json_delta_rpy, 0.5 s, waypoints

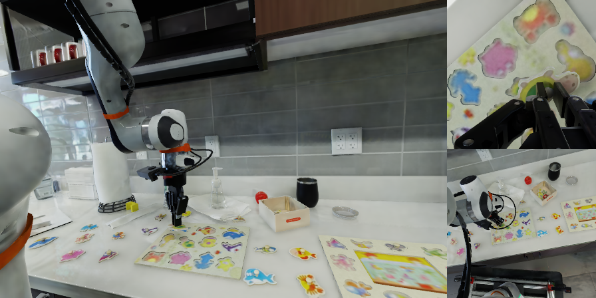R 396 82 75, -15 -5 -99, 43 90 -11, 12. Camera -8 -313 352, 88 46 -11, 46 -89 -7

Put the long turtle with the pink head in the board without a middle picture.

{"arm": {"position": {"x": 8.9, "y": -21.6, "z": -21.8}, "rotation": {"roll": 0.2, "pitch": 3.1, "yaw": -12.8}, "grip": 0.00}}
